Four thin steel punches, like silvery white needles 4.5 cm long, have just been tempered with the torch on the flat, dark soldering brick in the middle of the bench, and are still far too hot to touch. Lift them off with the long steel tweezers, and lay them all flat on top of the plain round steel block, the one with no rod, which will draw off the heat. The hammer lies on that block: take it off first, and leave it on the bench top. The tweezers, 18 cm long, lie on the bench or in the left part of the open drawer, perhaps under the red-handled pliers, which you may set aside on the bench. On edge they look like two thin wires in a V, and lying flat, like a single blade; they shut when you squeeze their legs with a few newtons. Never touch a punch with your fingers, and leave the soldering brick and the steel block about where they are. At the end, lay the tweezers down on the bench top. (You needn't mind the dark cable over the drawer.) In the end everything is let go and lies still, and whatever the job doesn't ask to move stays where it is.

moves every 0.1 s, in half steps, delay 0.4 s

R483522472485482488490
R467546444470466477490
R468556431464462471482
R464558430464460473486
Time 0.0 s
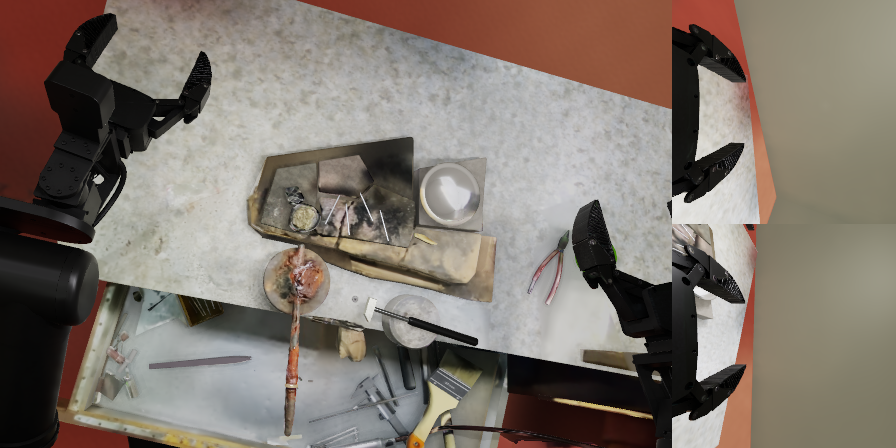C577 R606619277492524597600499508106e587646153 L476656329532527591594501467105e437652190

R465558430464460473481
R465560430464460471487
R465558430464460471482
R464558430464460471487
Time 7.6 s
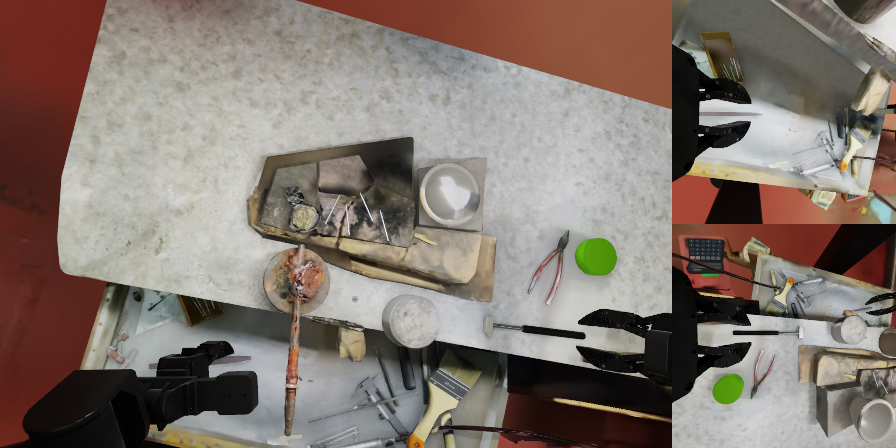C577 R629672228474597503512500599031e629593143 L496720213540591503506500400033e400637187

hold
L501528497
L500558496
L497576492501498502494
L498580490501498502494
L498560490500498500495
L496540495
L499518498500500500473
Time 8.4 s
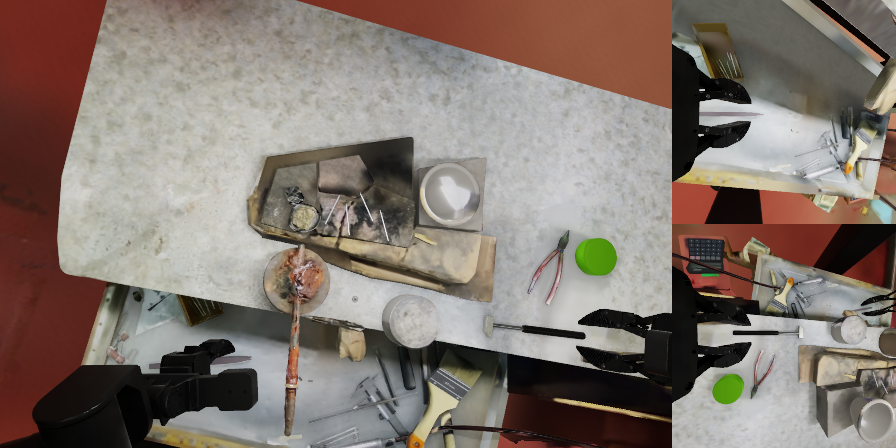C577 R629672228475597503512500599031e629593143 L496727213541591503506500400032e401638186

L500504500500500500473
L503498501500500500482
L503498501500500500490
L503498501500500500490
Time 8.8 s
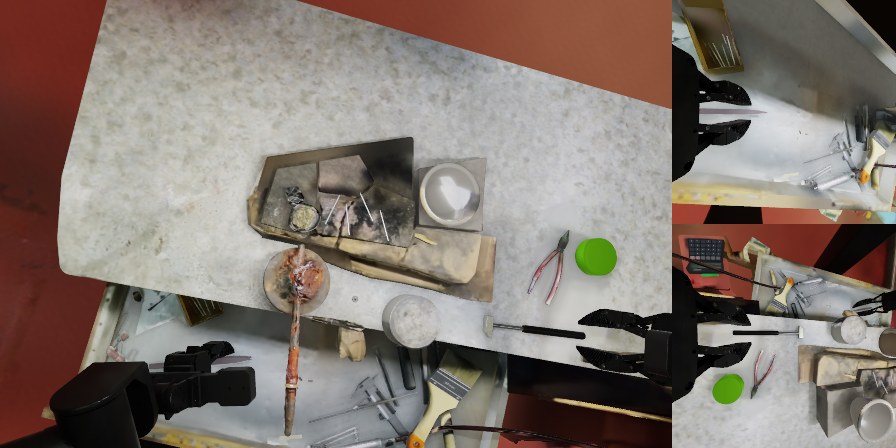C577 R629672228474597503512500599031e629593143 L496738212541591503506500400023e403640185

L502500499500500500490
L502460499
L500420500
L503438503
L501480502
hold
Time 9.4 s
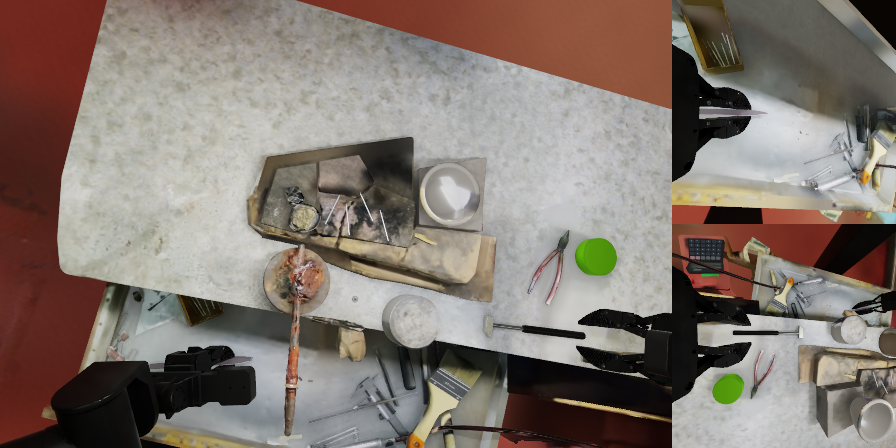C577 R629672228474597503512500599031e629593143 L496737211540592502506500400011e403639185

hold
hold
hold
hold
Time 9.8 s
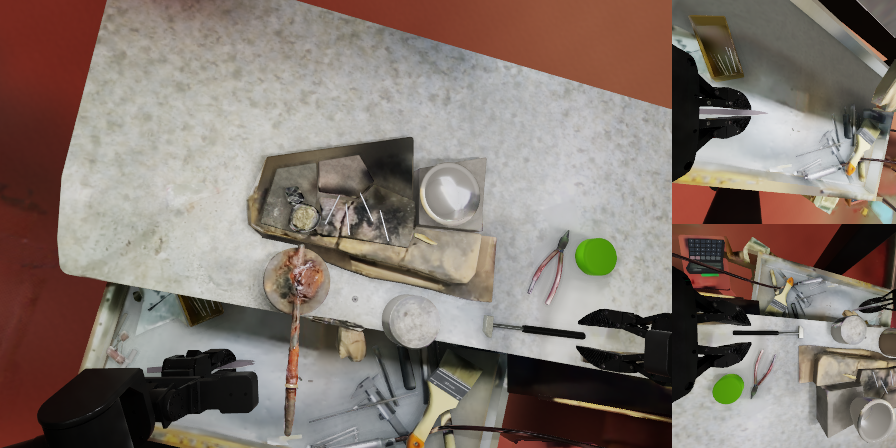C577 R629672228475597503512500599031e629593143 L496728212541591503506500400011e401638185

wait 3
L493472509494488496490
L487444516486478492490
L481412528482468487490
L478396532479464484490
R457488512498518507500 L472388538479460482490
R415476523497534516500 L472388538477458483490
R390466532498536518500 L472388538477458483490
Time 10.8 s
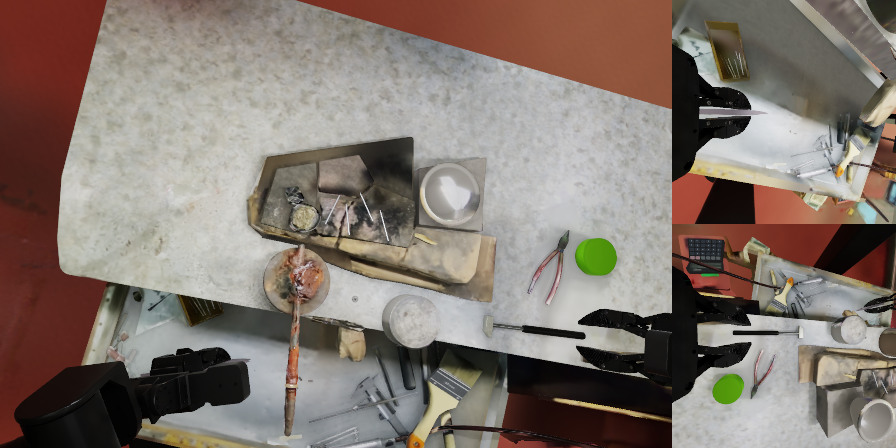C577 R629672228475597503512500599031e628594143 L494721213544590501517493402011e399636182

R394462535498538518500 L473386542479458482490
R393464533498536518500 L471388543482460479490
R437478521501520508500 L484432532490474491490
R437476521501520508500 L471436536487472499490e455478563
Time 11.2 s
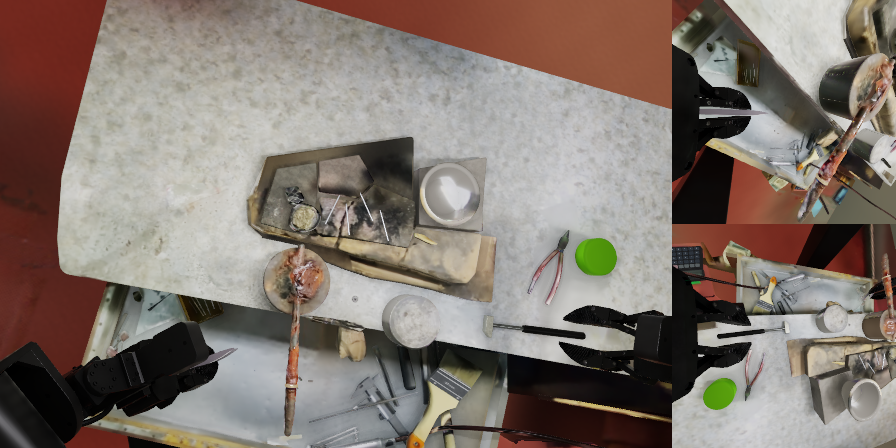C577 R618670230469595506529504596031e628595142 L489699219554584498540472413011e397634172

R414472528497534514500 L472406538476464492490e430452571
R395462533497536516500 L463366554470450483490e400412558
R398460536499536515500 L475352577465440479490e396400558
R397458538500536517500 L486356595459432477490e409404555
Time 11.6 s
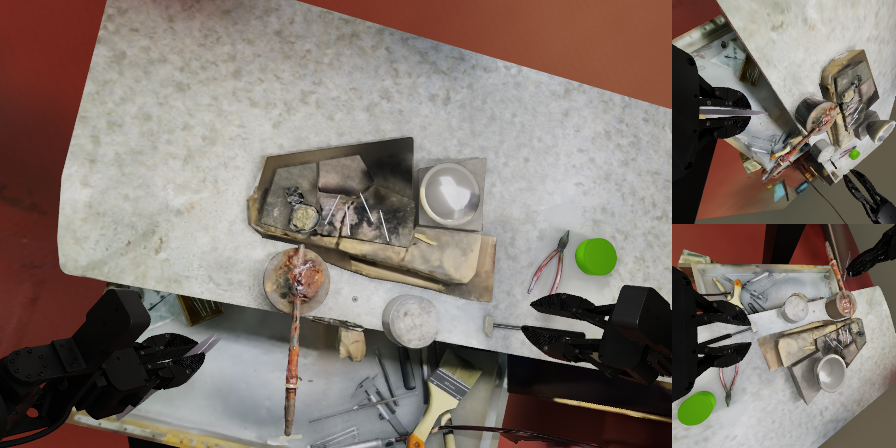C577 R601664235461591513549509587031e628596145 L486683223563578501553457427011e400636168

R394456541502536516500 L513386617455428476490e437432566
R389454545502536518500 L539424628453432477490e471468572
R391452545500546517500e507478555 L559466619463444480490e509510569
R369444542496552523500e516460543 L571486595474460482490
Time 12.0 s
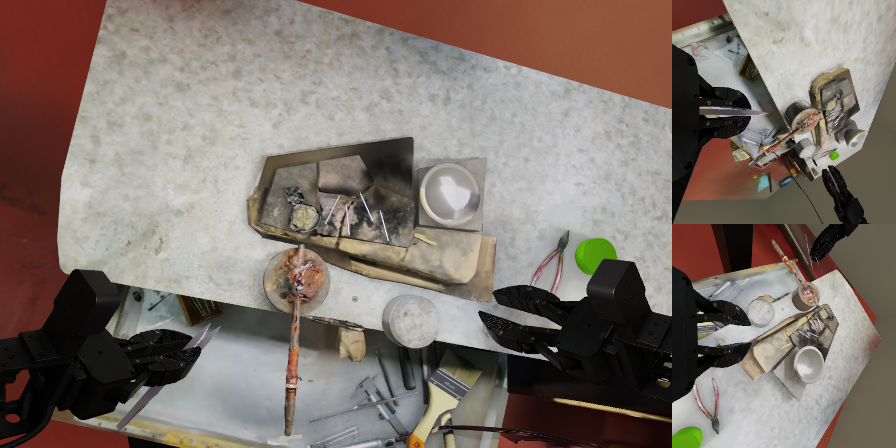C577 R582659240456587521570519568031e628602153 L485670228569573504560446440011e391629176

R357436545493564526500e513468540 L578484584476464481490
R357438545487572528500e499494543 L579482588478462480490
R358446538481576528500e480530550 L579480588478464480490
R362458530478572527500e458564558 L579482586478464480490
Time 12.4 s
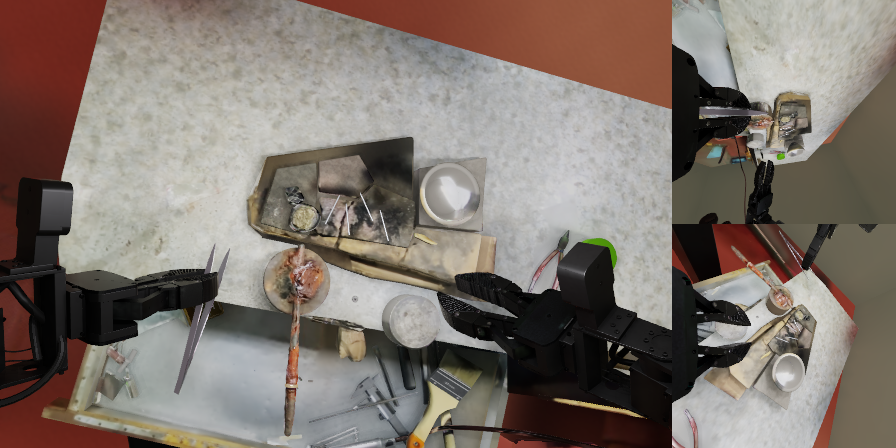C577 R565655247452582531578524558031e625610163 L493657251575564517566427485011e388625187

R362466519477562525500e435590567 L568482575483470483490
R363468515486548525500e416598574 L558484559486476484490
R412476505497520514500 L531490533491486493490
R469490497500502506500 L512494508
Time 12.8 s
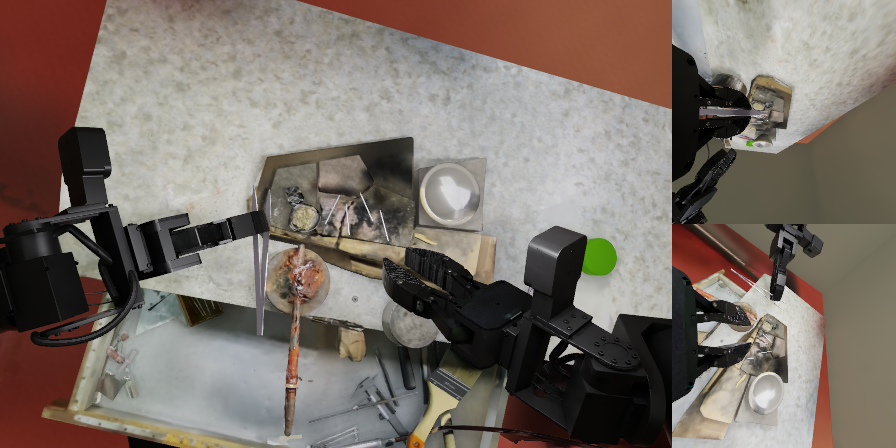C577 R543645256454575548589536529031e623611169 L508655270576558528556419516011e401637194

L503496501
L502496499
L502496499
L502496499
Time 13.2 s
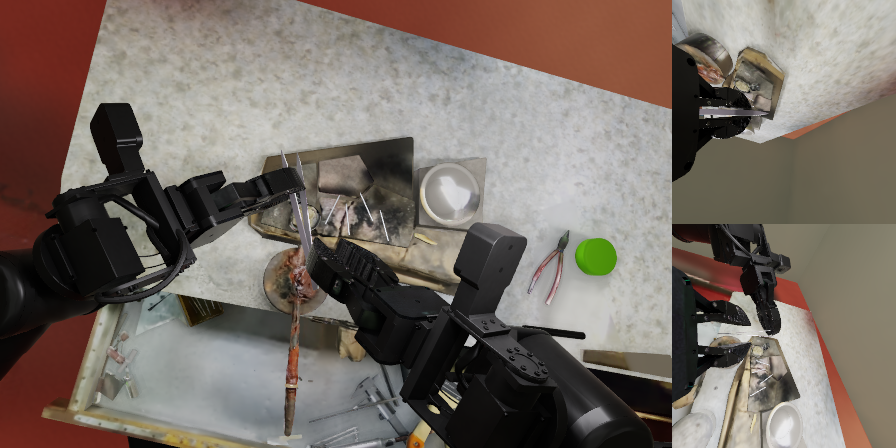C577 R523640259458573554587549501031e612625179 L516653280576555534546417531011e413644198

hold
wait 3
R490514514
R482530526
R476540528
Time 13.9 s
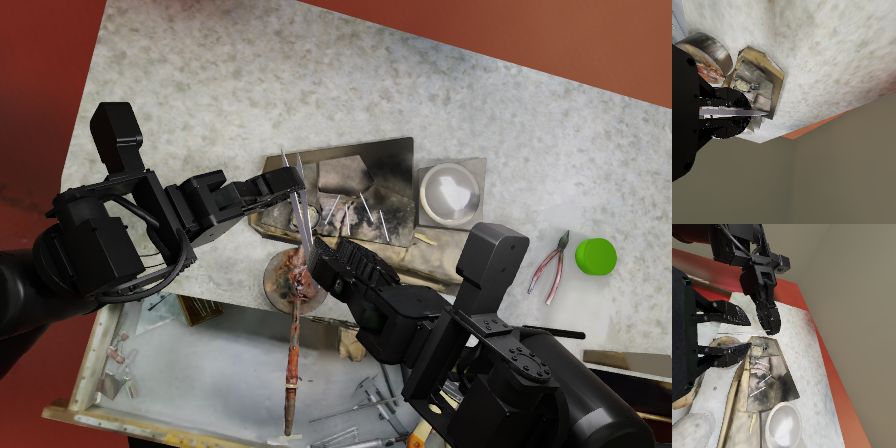C577 R523640259458573554587549501031e612625179 L516652280576555534546417531011e414644198

R476540528496500501500
R482530521e490502519
R487518516e497496516
R496508508500500500469
R497504503500500500469
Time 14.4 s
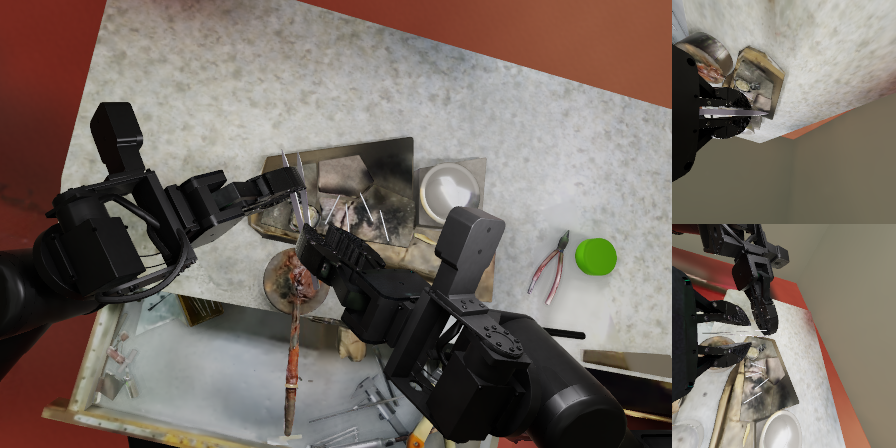C577 R520646264458573554587549501031e609627181 L517652280576555534546417531011e414644198

R501502502500500500478
R501502502500500500494
R501500502500500500494
R501500502499500498494
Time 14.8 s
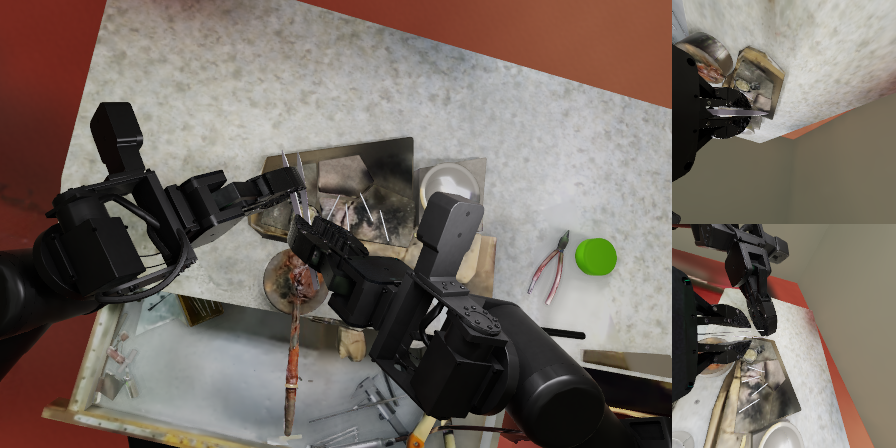C577 R518649267458573553587549501015e608628184 L517652280576555534546417531011e414644198

L502500499502500499520
L502500499502500499520
L499502498500502500517
L499504498500500500507
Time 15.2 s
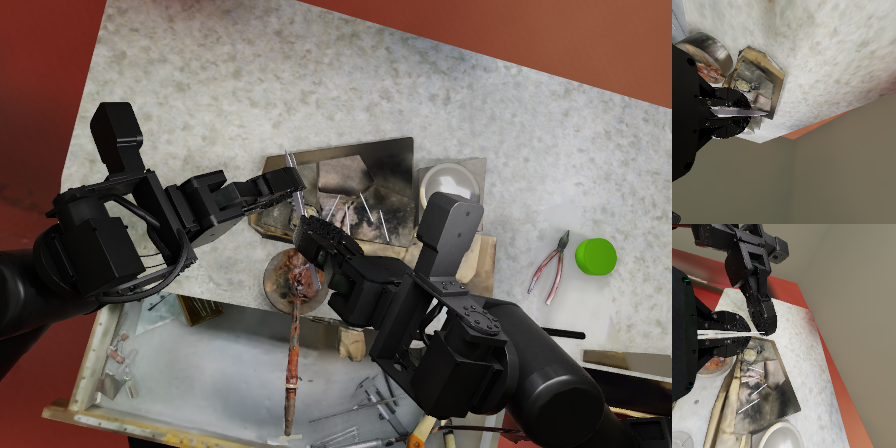C577 R518649267458573553587549501007e608628184 L517652280576555534546417531011e414644198

hold
hold
hold
hold
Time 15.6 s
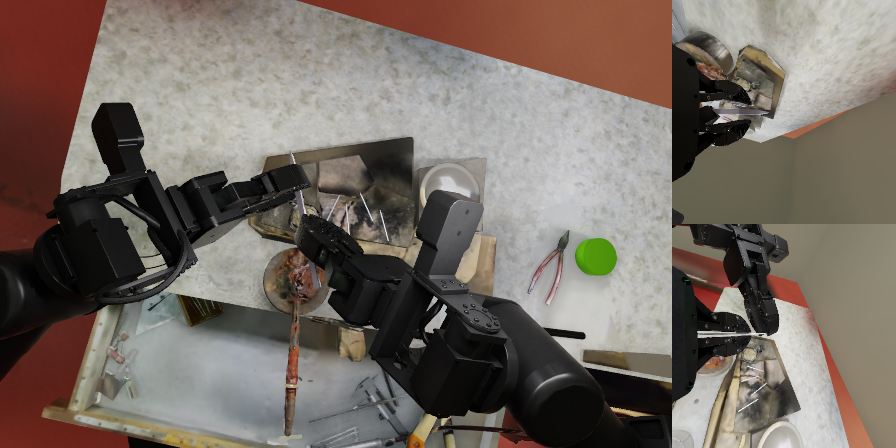C577 R518649267458574553587549501004e608627184 L517652280577555534546417530029e414644198

L478484491
L454468481
L439460478
L440460475
L464478488
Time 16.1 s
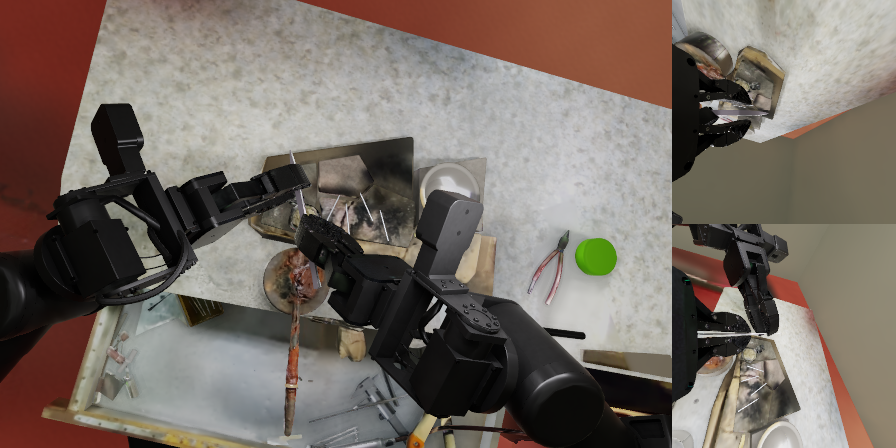C577 R518649267458574553587549501004e608627184 L516652279577554534546416530030e413643198

L486496497
hold
hold
hold
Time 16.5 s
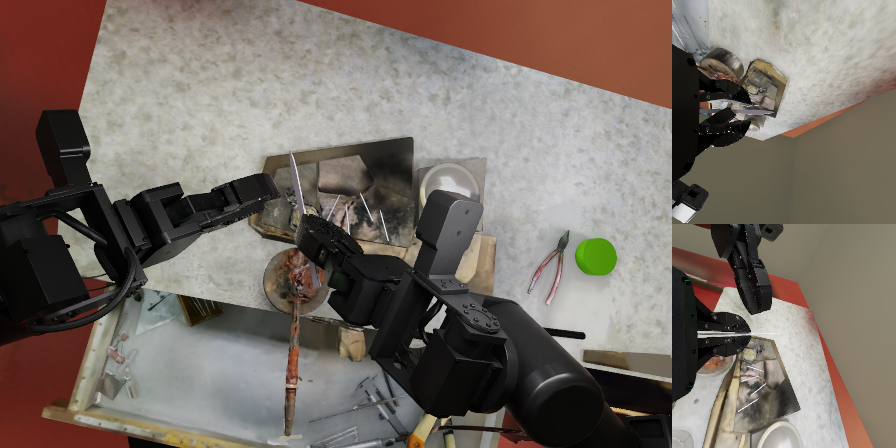C577 R518649267458574553587549501004e608627184 L506644275577554534546416530030e406640193

hold
R503504490495508491497 L457502516
R506506481487516483497 L417502529
R498504471482522479497 L393506544
R499504468480526473497e517416598 L394506541
R495504463478526470497e548298657 L392506542
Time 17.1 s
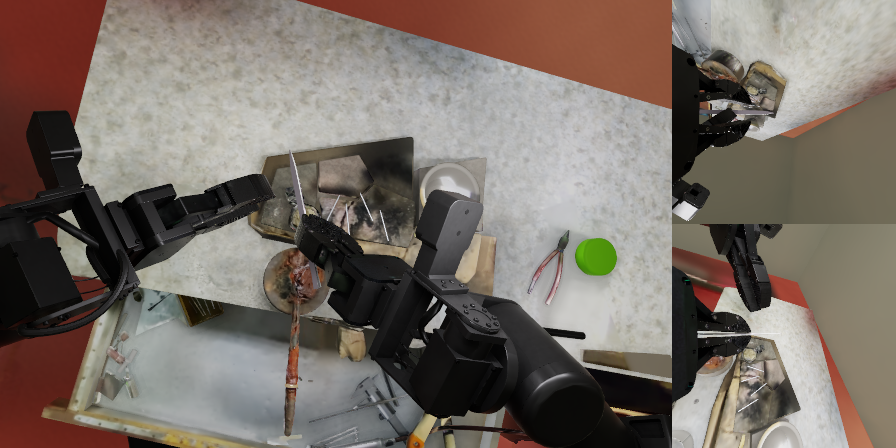C577 R519649267460575553588547499004e607627185 L504644275577554534546416530030e403639193

R523510464478530457497e519230683 L393506540
R535522463476534453497e463228671 L393506540
R552530468477538449497e421254644 L393506540
R560538482485532452497e418324601 L392504542
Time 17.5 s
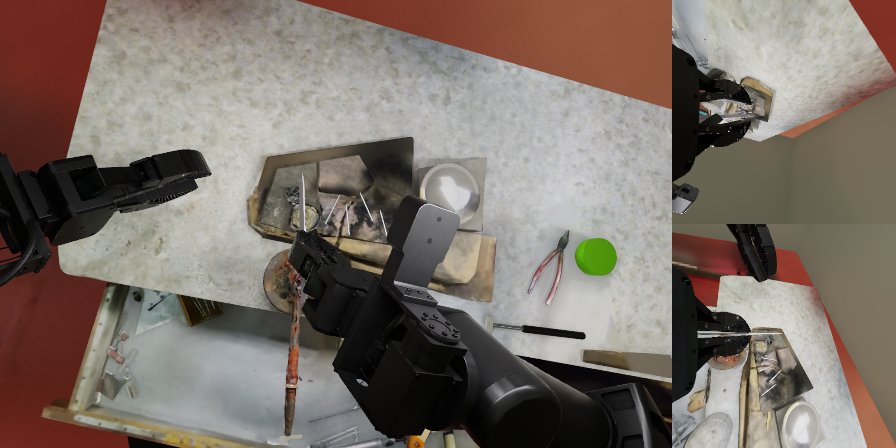C577 R517650261478586547592534480004e603622197 L485644281577554534546416530030e394631192

R549534499494522466497e433404555 L394504541
R520520503499508485497 L394502543
R503506503 L396502541
R501500504500502500514 L437500525
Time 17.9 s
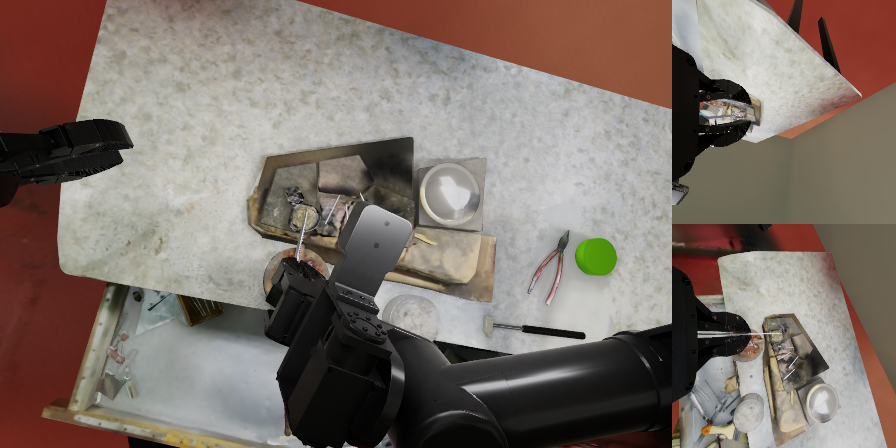C577 R518654253503594533592511461004e600589221 L464646288577555534546416530030e387623194

R501498502501502502506e494480502 L479500512
Re494480502
R501496504
hold
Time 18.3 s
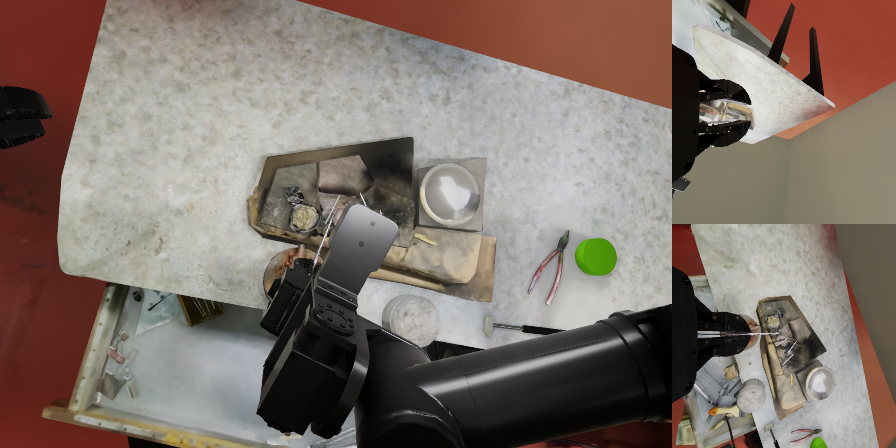C577 R522658253515594531590500456005e593578227 L444646296576555534546417530030e383616199

hold
hold
hold
hold
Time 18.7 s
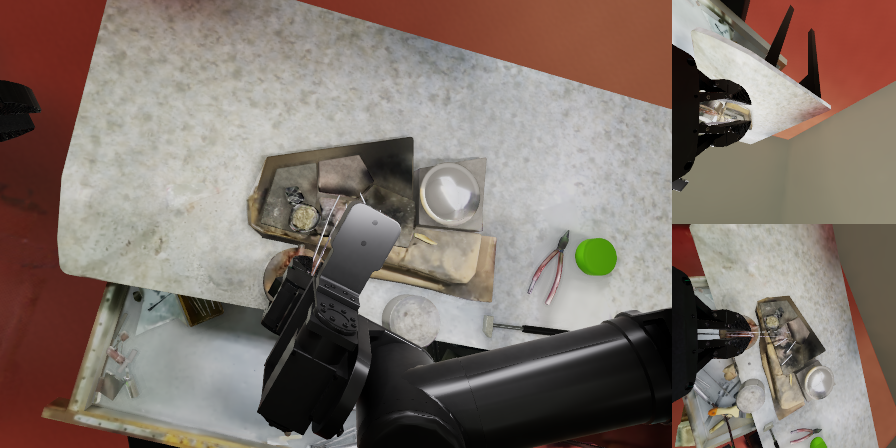C577 R522658253515594531589501455010e592576228 L443646297576555535546417530030e383615200

hold
hold
hold
R498512511
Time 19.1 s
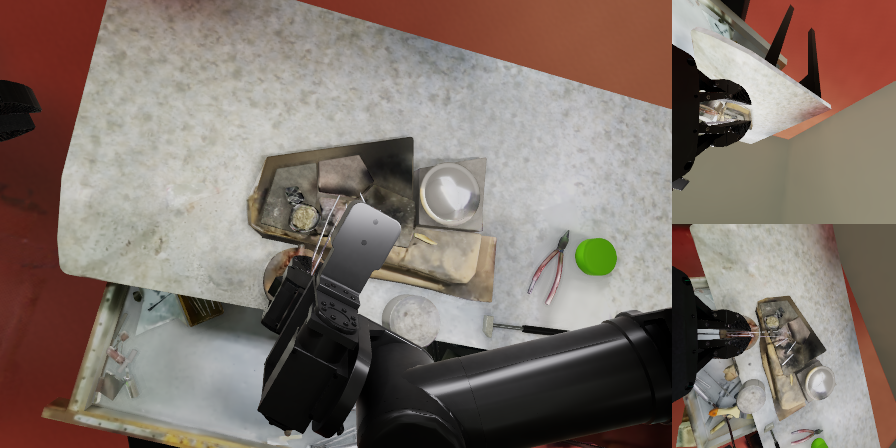C577 R522658253515594531589501455010e592576228 L443646297576555535546417530030e383615200

R498524522500504500500
R499524515e480486510
R499518503e480472510
R502506506
R503508501
R502508499499500498495
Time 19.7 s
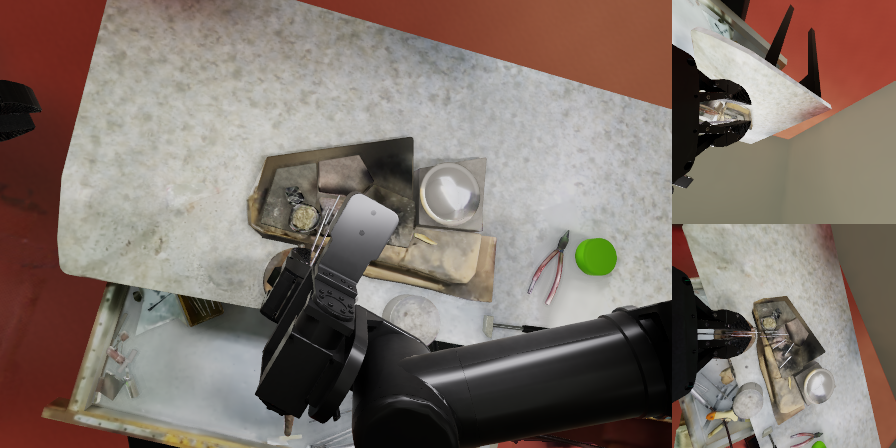C577 R522660256515594530589501454010e591576228 L443646297576555535546417530030e383615200

R500506500500500500495e487480505
R498504501500500500495e489480504
R501498504
hold
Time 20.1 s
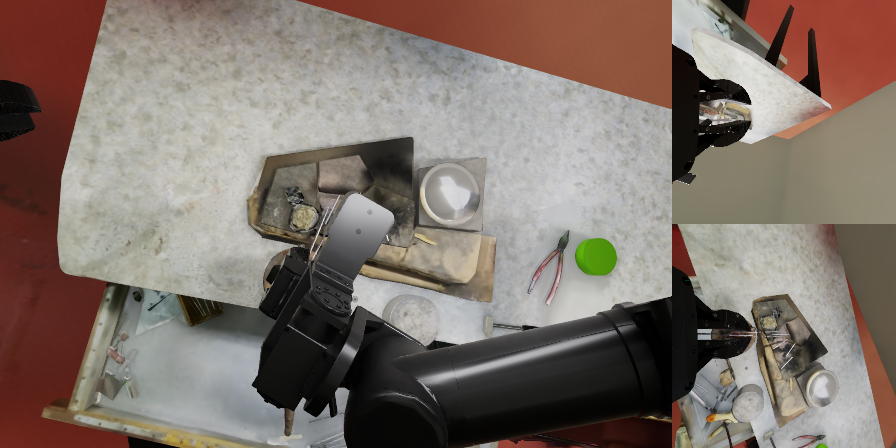C577 R522662256515594530588501453009e589573229 L443646297576555535546417530030e383615200

hold
R501470502500500500506
R501440502
R495450504
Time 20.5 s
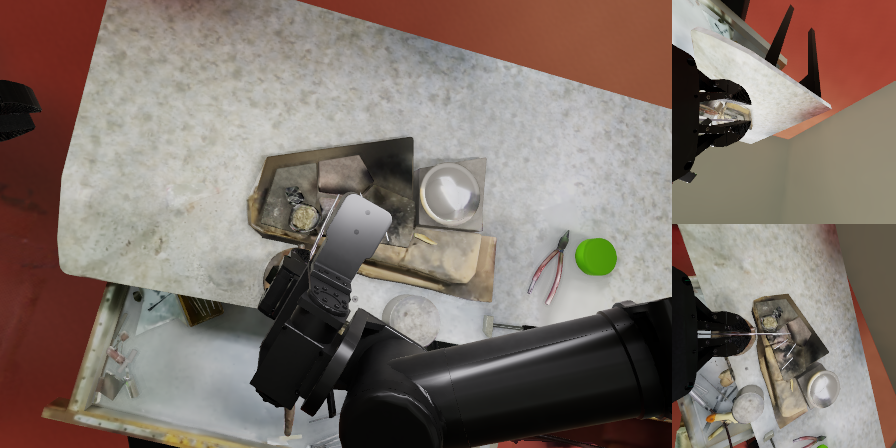C577 R522663256515594530588501453005e588571230 L443646297576555535546417530030e383615200

R495480504
hold
hold
hold
R519492482500496500500
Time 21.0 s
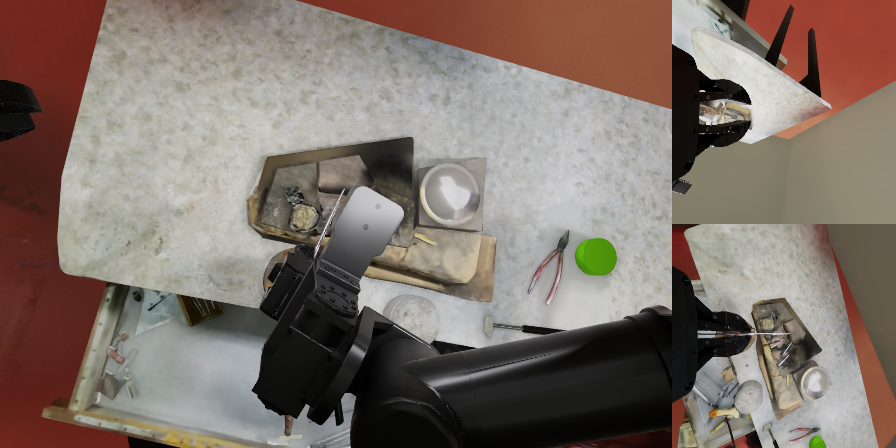C577 R522656256515594531588501453005e590567228 L443646297576555535546417530030e383615200

R539484466500490500500
R562486447500480500500
R573490437500474500500
R584496428499468498500e601460405
R586500428500466500500e605466380
R590502426499466498500
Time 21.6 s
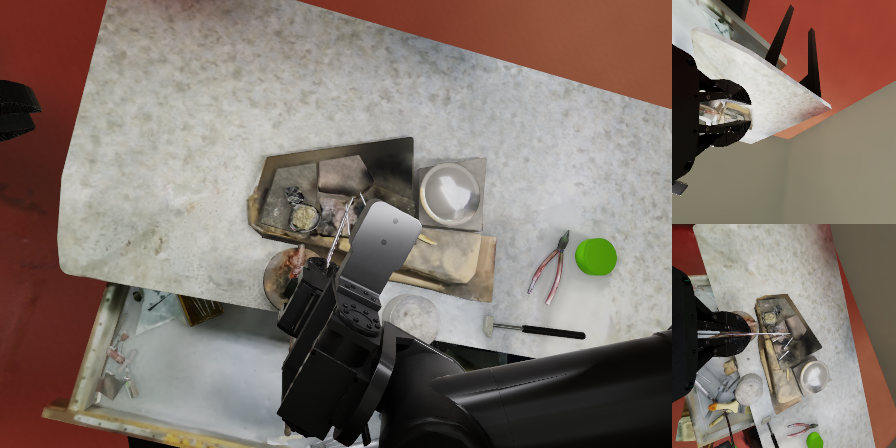C577 R527654252514594531591501458005e596565224 L443646297576555535546417530030e383615200

R587502425499466498500
R586502428500466500500
R585502430501466502500e565624261
R580510434501472502500e522672270
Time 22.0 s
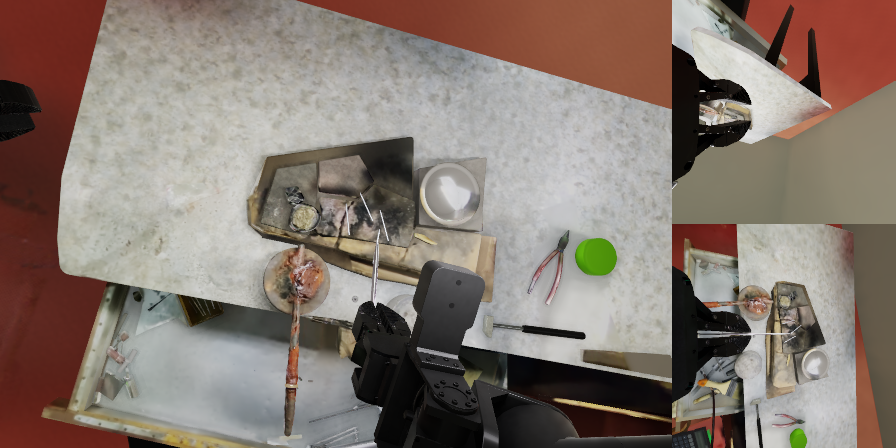C577 R543653238506594534598501482005e616560202 L443646297576555535546417530030e383615200

R581520438501474502500e476682291
R567534450501482504500e456642341
R553544465503490503500e451600384
R528538479
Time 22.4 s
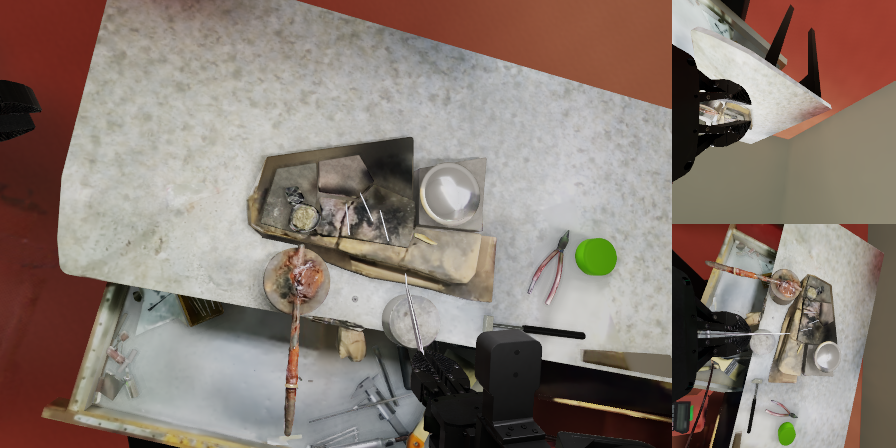C577 R559654223498594533600499508005e631572165 L443646297576555535546417530030e383615200

R511526490
R502514495
R500508496
R499504498
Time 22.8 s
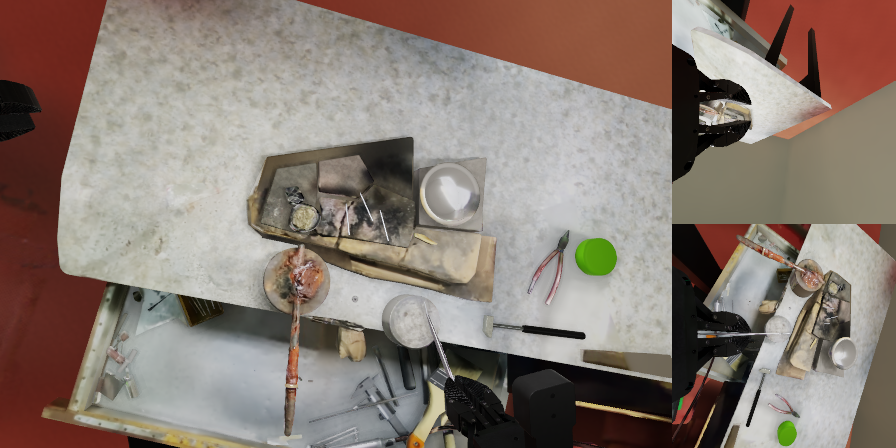C577 R570661214493594534598500520005e626596136 L443646297576555535546417530030e383615200

hold
hold
hold
hold
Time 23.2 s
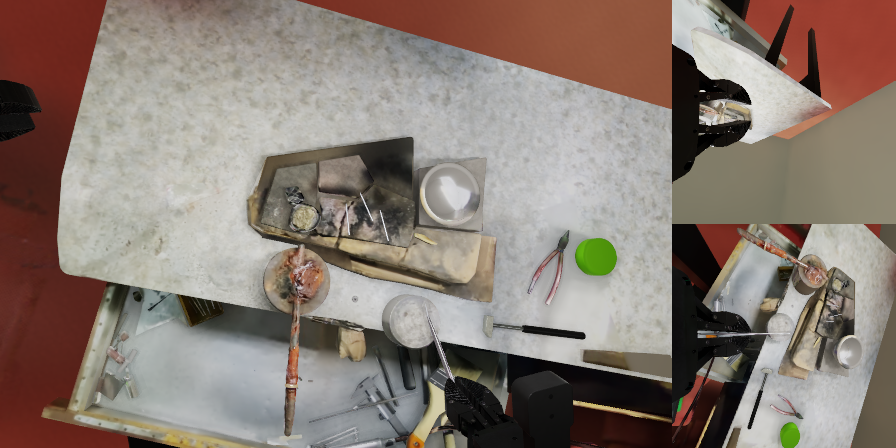C577 R571663214493594534598501519005e624599134 L443646297576555535546417530030e383615200

R501500497499500498490
hold
hold
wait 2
R498500501500500500514
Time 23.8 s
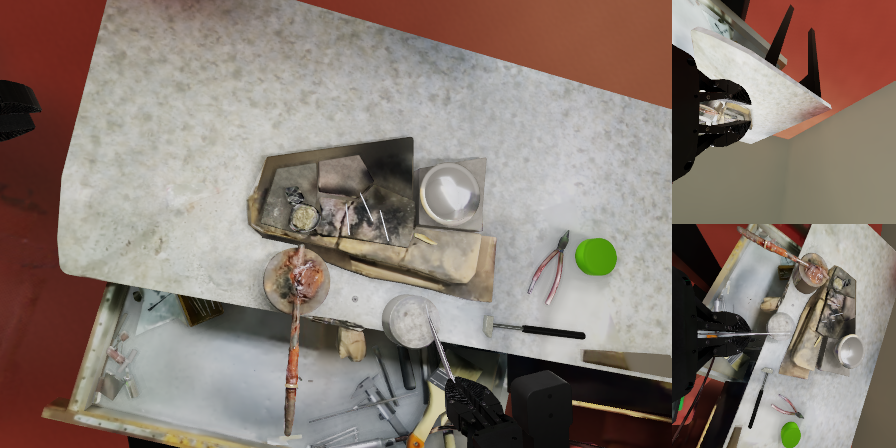C577 R572663213493594534598500519005e624598134 L443646297576555535546417530030e383615200

R500500500500500500506
hold
hold
hold
hold
